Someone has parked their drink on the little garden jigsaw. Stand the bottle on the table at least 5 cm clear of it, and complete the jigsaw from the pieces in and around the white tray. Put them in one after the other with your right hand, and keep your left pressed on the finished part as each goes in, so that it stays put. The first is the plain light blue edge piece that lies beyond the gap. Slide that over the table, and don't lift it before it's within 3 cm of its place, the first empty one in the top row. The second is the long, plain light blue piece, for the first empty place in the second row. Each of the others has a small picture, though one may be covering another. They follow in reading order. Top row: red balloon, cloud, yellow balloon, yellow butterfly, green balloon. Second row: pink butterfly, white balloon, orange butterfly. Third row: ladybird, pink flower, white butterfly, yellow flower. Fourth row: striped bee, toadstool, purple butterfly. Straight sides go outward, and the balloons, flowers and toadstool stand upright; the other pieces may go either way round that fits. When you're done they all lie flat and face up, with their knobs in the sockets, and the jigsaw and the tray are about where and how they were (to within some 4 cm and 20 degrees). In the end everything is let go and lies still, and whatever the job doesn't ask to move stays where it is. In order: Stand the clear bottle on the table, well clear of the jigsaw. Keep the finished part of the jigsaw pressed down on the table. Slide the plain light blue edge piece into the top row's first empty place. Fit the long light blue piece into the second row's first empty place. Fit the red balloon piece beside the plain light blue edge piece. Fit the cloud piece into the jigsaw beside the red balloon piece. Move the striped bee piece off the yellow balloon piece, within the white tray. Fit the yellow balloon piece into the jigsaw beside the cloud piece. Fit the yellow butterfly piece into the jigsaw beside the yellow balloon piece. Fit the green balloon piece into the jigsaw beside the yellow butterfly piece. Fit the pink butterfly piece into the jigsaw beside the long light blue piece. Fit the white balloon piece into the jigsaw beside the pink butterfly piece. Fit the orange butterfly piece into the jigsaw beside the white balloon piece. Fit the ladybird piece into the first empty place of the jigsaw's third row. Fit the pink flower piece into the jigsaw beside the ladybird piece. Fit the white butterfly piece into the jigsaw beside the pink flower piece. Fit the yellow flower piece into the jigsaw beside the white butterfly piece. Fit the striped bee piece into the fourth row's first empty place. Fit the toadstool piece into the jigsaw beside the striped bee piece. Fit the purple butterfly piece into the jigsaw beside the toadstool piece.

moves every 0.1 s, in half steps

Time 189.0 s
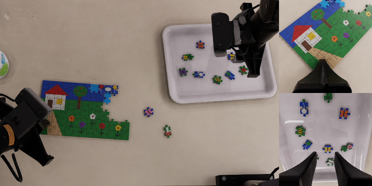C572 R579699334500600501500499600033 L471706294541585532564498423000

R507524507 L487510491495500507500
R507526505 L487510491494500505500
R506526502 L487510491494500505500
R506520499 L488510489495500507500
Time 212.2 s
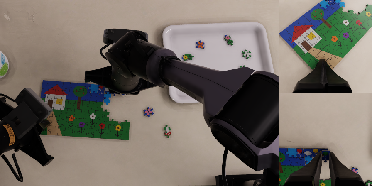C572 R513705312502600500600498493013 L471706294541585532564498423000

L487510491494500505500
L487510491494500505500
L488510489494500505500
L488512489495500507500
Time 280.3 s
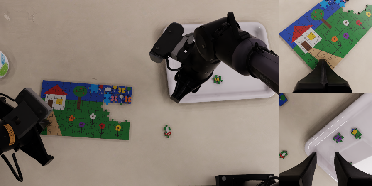C572 R551697316501600498561501579033 L471706294541585532564498423000

R576496521503532499500 L488508492495498504500
R580496521503534499500 L490508490497500505500
R573496517503530499500 L490510490497500505500
R576496516503530499500 L488510492497500505500
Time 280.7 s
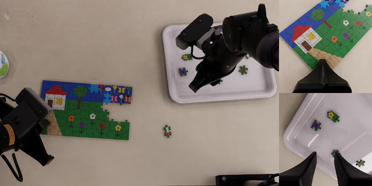C572 R563697320501600498574501567033 L471706294541585532564498423000

R580496519504532498500 L490508493495498504500
R573496517504530498500 L490508493495498504500
R575496518504532498500 L490508493497500505500
R570496519503530499500 L490508490497500505500
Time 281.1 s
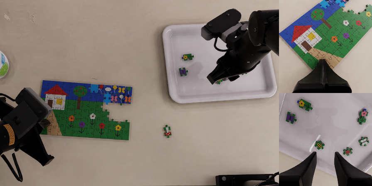C572 R574697322501600498585500553033 L471706294541585532564498423000

R567496520503528499500 L490508490497500505500
R547496516503520499500 L488508492497500505500
R538506512501522498500 L488508492495500504500
R530514509501524498500 L488510492495500504500
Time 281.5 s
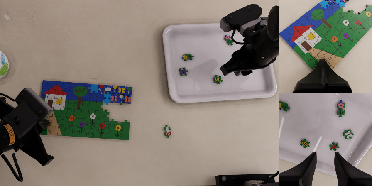C572 R582697324501600499591500542033 L471706294541585532564498423000

R529518508501526498500 L490510490495500504500
R525516510503522499500 L491508492497500505500
R516516509503520499500 L490508493497500505500
R510516507503518499500 L490508493497498505500
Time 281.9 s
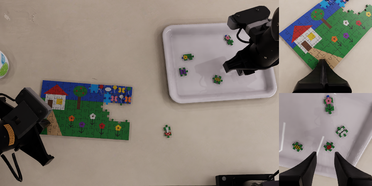C572 R584700324501600498595500532033 L471706294541585532564498423000

R507518505503520499500 L488508492497498505500
R506520502501520498500 L488508492497500505500
R506518499501516498500 L488508492497500505500
R505512496500510500500 L488508492495500504500
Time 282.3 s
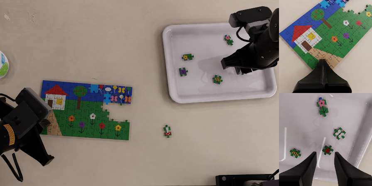C572 R585702325501600499597500523033 L471706294541585532564498423000

R503508495 L488510492495500504500
R503506495 L490510490497500505500
R503506495 L491508492497500505500
R503506495 L490508493497500505500
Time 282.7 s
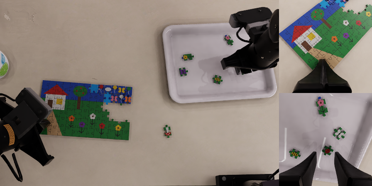C572 R585703325501600499597499523033 L471706294541585532564498423000

R502504497 L490508493497498505500
L488508492497500505500
L488508492497500505500
L488508492495500504500
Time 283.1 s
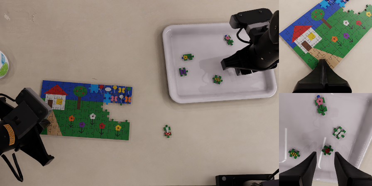C572 R585703325501600499598500522033 L471706294541585532564498423000

L490508490495500504500
L491508492497500505500
L491508492497500505500
L490508493497500505500
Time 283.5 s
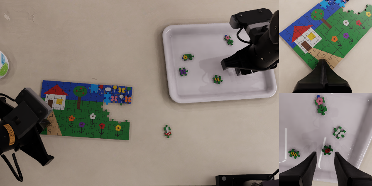C572 R585703325501600499598500521033 L471706294541585532564498423000

L490508493497500505500
L490508493495500504500
R501484498 L490508493495500504500
R501468498 L491508492
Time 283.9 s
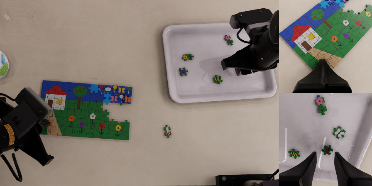C572 R585703325501600499598500521033 L471706294542585532564498423000

R488460496501486498500 L491508492497500505500
R473456496501470498500 L490508493497500505500
R447466495503460499500 L490508493497498505500
R425476489503456499500 L490508493497498505500
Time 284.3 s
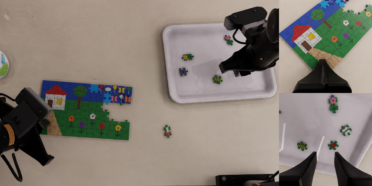C572 R581699323501600499594499534033 L471706294541585532564498423000

R429484490503464499500 L490508493497500505500
R427488483502466501500 L490508493
R419490480502466501500 L490508493497500505500
R426490480502470501500 L491508492
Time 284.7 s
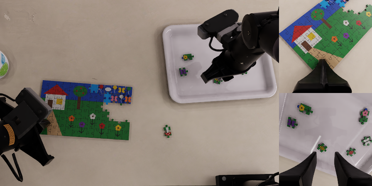C572 R569698321503600499586498552033 L471706294541585532564498423000

R422490480502468501500 L491508492
R417490479501466503500 L490508493
R425492482501470503500 L490508493495500504500
R422490480501468503500 L490508493495500504500
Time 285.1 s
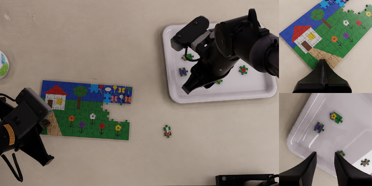C572 R558698318503600499575498566033 L471706294541585532564498423000

R416490481502466504500 L491508492495500504500
R422490482502470504500 L491508492497500505500
R418488485502470504500 L490508493497500505500
R413490486501466503500 L490508493497498505500
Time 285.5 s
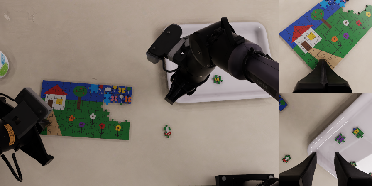C572 R546698315502600501563498578033 L471706294541585532564498423000

R421492487501470503500 L490508493497498505500
R419492480499468502500 L490508493
R416492478499466502500 L490508493
R423492481499470502500 L490508493495500504500
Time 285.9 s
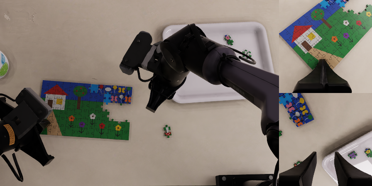C572 R534697312502600501548498588033 L471706294541585532564498423000

R420492479499468502500 L490508493
R422494480499468502500 L491508492
R426494480499470502500 L491508492497500505500
R437504483499468502500 L490508493
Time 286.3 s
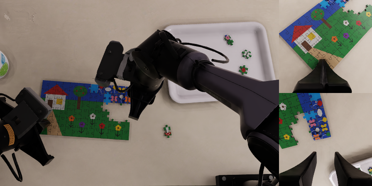C572 R523698310502600502533498594033 L471706294541585532564498423000

R450510485499468502500 L490508493497500505500
R462514488499470502500 L490508493
R473514493499474502500 L490508493497500505500
R478512497501480503500 L490508493
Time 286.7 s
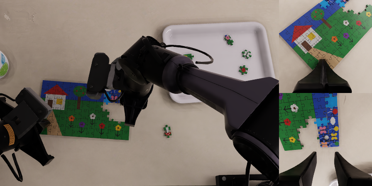C572 R520701308504600500518499598033 L471706294541585532564498423000

R481512499501484503500 L490508493
R483512500501486506500 L490508493
R486512500499486504500 L490508493
R487512498501486503500 L490508493
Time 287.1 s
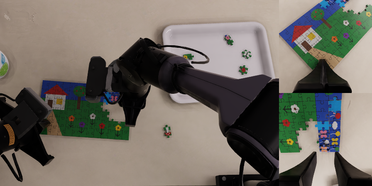C572 R519704308502600501511499599033 L471706294541585532564498423000

R491510496501488503500 L490508493
R491504496501492503500 L490508493
R492502494 L490508493
R493500495 L490508493
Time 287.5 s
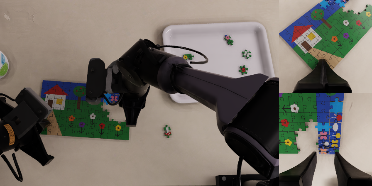C572 R518705309502600501508498600033 L471706294541585532564498423000

R495500494 L490508493497500505500
R493500493 L490508493
R495500494 L490508493497500505500
R495500497 L490508493497498505500
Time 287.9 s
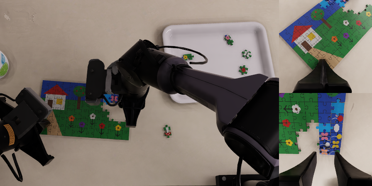C572 R518705308501600501507499600033 L471706294541585532564498423000

L490508493497498505500
L490508493
L490508493495500504500
L490508493495500504500
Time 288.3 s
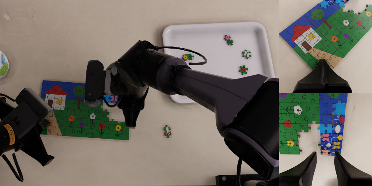C572 R517705308501600501507499600033 L471706294541585532564498423000

L491508492
L491508492
L490508493497500505500
R488498499500500500468 L490508493497500505500
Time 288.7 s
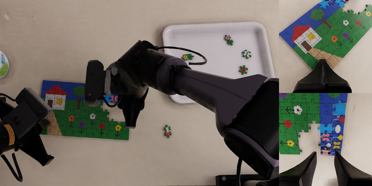C572 R517705308501600501507499600025 L471706294541585532564498423000

R480496498500500500468 L490508493497500505500
R476494500500502500483 L490508493495498504500
R476492500 L490508493495498504500
R478494500 L490508493497498505500
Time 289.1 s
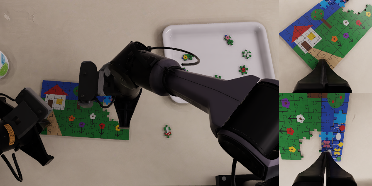C572 R514705308501600501506498600000 L471706294541585532564498423000

R481496499 L491508492497500505500
R481496499 L490508493497500505500
R487494501 L490508493495500504500
R493498503 L490508493495500504500
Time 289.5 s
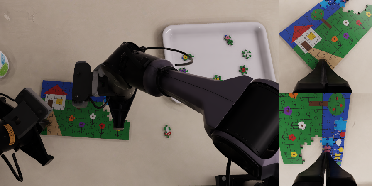C572 R511705307501600501506499600000 L471706294541585532564498423000

R499500504 L491508492497500505500
L491508492497500505500
R499498504 L490508493497500505500
R499496504 L490508493497500505500
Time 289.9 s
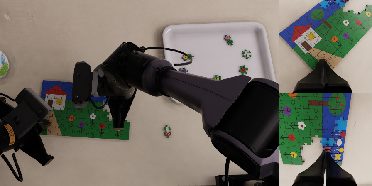C572 R511705307501600501506499600000 L471706294541585532564498423000

R499496504 L490508493497500505500
R499496504 L490508493
L490508493497500505500
L490508493497498505500
L490508493497498505500
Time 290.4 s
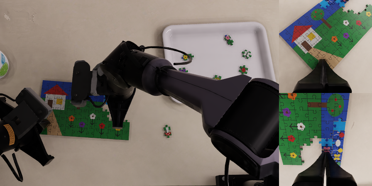C572 R511705308501600501507499600000 L471706294541585532564498423000

L490508493
L490508493495500504500
L490508493495500504500
L491508492495500504500
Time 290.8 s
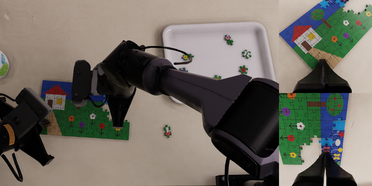C572 R511705308501600501507499600000 L471706294541585532564498423000

L491508492
L491508492
R500504500 L490508493497500505500
R501508498 L490508493497498505500
R501512498 L490508493497498505500
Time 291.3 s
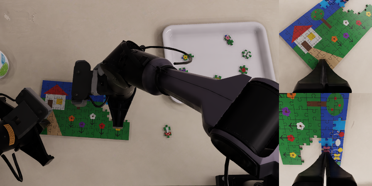C572 R511705308501600501507499600000 L471706294541585532564498423000

R501514498 L490508493495498504500
R501512498 L490508493495500504500
R501508498 L490508493495500504500
R501506498 L491508492497500505500
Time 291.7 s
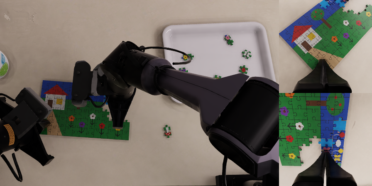C572 R511706308502600501507499600000 L471706294541585532564498423000

R502506497 L491508492497500505500
R501506498 L490508493497500505500
R502506497 L490508493497500505500
R502504497 L490508493497500505500
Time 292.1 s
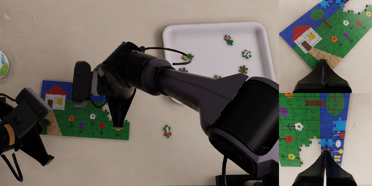C572 R511707308501600501507499600000 L471706294541585532564498423000

R502502497 L490508493497500505500
L490508493497500505500
L490508493
L490508493495500504500
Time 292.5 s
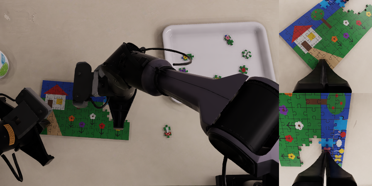C572 R512707308502600501507499600000 L471706294541585532564498423000

L490508493495500504500
L491508492497500505500
L491508492497500505500
L490508493497498505500
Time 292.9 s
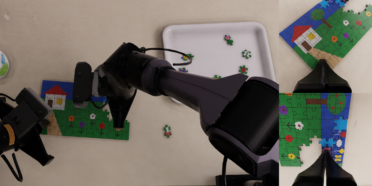C572 R512707308502600501507499600000 L471706294541585532564498423000

L490508493
L490508493
L490508493
L490508493
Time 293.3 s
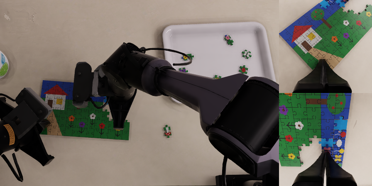C572 R512707308502600501507499600000 L471706294541585532564498423000

R500500500 L490508493
R503500499 L490508493
R504500501 L490508493
R506498502 L490508493
R503496502 L490508493
R503496502 L490508493
R503498502 L490508493
R503498502 L490508493
R503496502 L490508493495500504500
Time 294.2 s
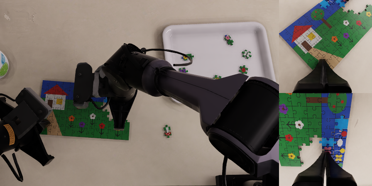C572 R512707307502600501507499600000 L471706294541585532564498423000

R503496502 L490508493
R503498502 L491508492
L491508492
L490508493497500505500
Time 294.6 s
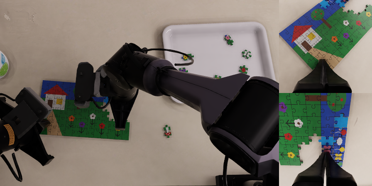C572 R513707307502600501507499600000 L471706294542585532564497423000

L490508493
L490508493497500505500
L490508493
L490508493
L490508493
L490508493
R500498500 L490508493
R502498501 L490508493
L490508493
L490508493
L490508493
L490508493
L490508493
L490508493
L490508493
L490508493
L490508493
L490508493
L490508493
L490508493
L490508493
L490508493
L490508493
R496500499 L490508493
R494500498 L490508493
R494488498 L490508493
R493476500 L490508493
R493478500 L490508493
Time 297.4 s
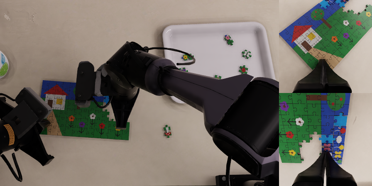C572 R513705307502600500507499600000 L471706294542585532564498423000

R492484502 L490508493
R501492503 L490508493
R508496503 L490508493
R512498504 L490508493
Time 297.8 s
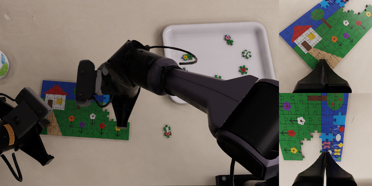C572 R514704307502600501507499600000 L471706294542585532564498423000

R510500502 L490508493
R510502502 L490508493
R510502502 L490508493
R515502503 L490508493
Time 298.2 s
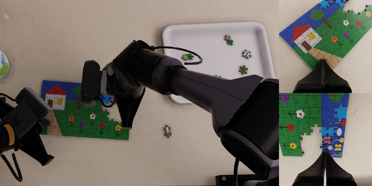C572 R516704307502600500508500600000 L471706294542585532564498423000

R512502504 L490508493
R507500505 L490508493
L490508493
R498500503502498501536 L490508493
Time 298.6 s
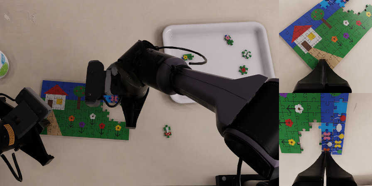C572 R518704307502600500507500600006 L471706294542585532564498423000

R496500502502500501536 L490508493
R496500502502500501525 L490508493
R499500502502500501506 L490508493
L490508493
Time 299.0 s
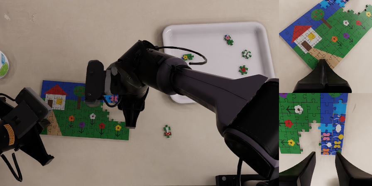C572 R518704308502600501507499600036 L471706294542585532564498423000

L490508493
L490508493
L490508493
L490508493
L490508493
L490508493
L490508493
L490508493
L490508493
L490508493
L490508493
L490508493
L490508493
L490508493
L490508493
R498484499 L490508493
R498468499 L490508493
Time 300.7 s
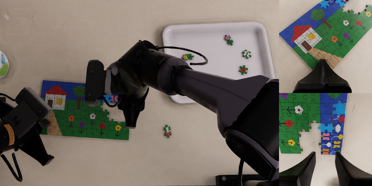C572 R518703308501600501507499600036 L471706294542585532564498423000

R512458504498514499500 L490508493
R526454508498530499500 L490508493
R552468516500540500500 L490508493
R572482523500542500500 L490508493
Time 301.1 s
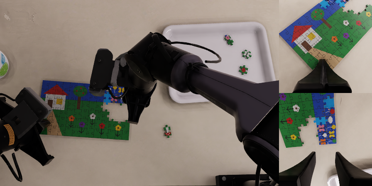C572 R522697309500600501522499598036 L471706294542585532564498423000

R570496519498532499500 L490508493
R572502519498530499500 L490508493
R577502522500530500500 L490508493497500505500
R570500522501528498500 L490508493
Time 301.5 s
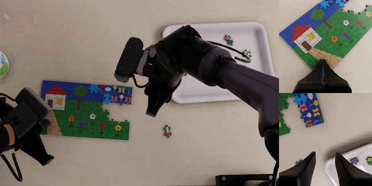C572 R534697311501600500540500592036 L471706294542585532564498423000

R572500523501530498500 L490508493
R576500524501532498500 L490508493
R570500522500528500500 L490508493
R573502521500530500500 L490508493
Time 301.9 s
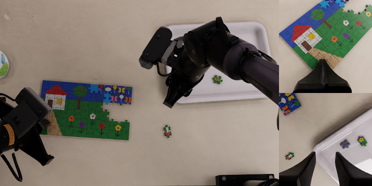C572 R546697315501600500555500584036 L471706294541585532564498423000

R577500522501532498500 L490508493
R570500519501528498500 L490508493
R574500520501530498500 L490508493
R579500523501530498500 L490508493
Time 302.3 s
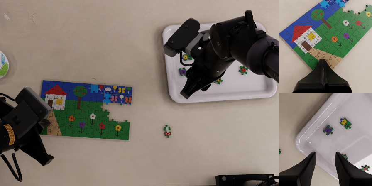C572 R557697318501600500569500573036 L471706294541585532564498423000

R571502520501528498500 L490508493
R574502520499528497500 L490508493
R578500520498532499500 L490508493
R572500519498528499500 L490508493497498505500
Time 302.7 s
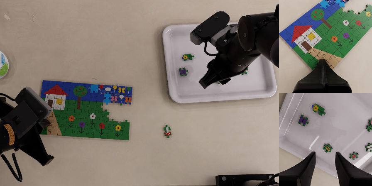C572 R569697321501600500581499559036 L471706294541585532564498423000

R572500519498528499500 L490508493
R568502521498528499500 L490508493497500505500
R564504520498526499500 L490508493
R549504514498518499500 L490508493
